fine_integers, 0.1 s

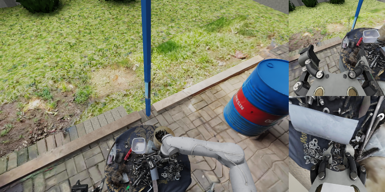R 425 -70 11, -11 28 -95, 99 5 -10, 24. L 456 338 194, 92 -27 -28, -29 -96 0, 121. Camera 222 125 1115, 56 -23 -79, -38 -93 0
42515,-7003,1143,-19899,-20562,-1810,2406,45596,33807,19375,23555,-3428,17727,12060

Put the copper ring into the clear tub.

42466,-7030,1015,-19868,-20522,-1727,1844,45596,33807,19375,23555,-3428,17727,12060
